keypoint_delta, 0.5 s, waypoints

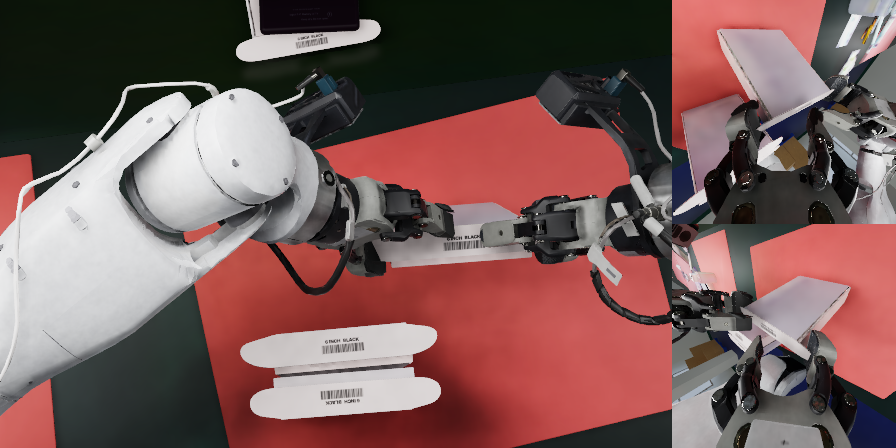R 158 730 152, -64 76 7, 76 62 18, 61. L 69 734 151, 64 77 -3, 76 -62 17, 62. Camera 919, 0 98 21, 100 0 0

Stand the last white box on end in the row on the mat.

R435495501504501477496499459 L444491479498500499506496505
